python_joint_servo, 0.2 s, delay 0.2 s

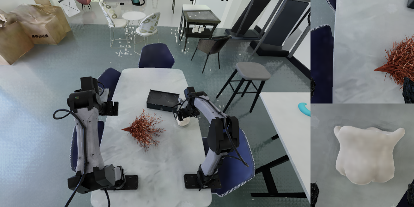R joints 9 102 83 -62 0 -12, 362 -175 105, 15 3 -99, 34 -94 3, 94. L joints 13 76 99 -84 6 10, 270 280 305, 48 1 -88, 3 -100 0, 94. Camera -127 53 843, 64 -3 -77, -2 -100 2
right.servo_j([0.150, 1.787, 1.456, -1.078, -0.008, -0.211])
right.gripper.move(0.094)
left.servo_j([0.234, 1.329, 1.727, -1.475, 0.101, 0.168])
left.gripper.move(0.094)

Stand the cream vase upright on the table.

right.servo_j([0.119, 1.714, 1.384, -0.996, -0.042, -0.194])
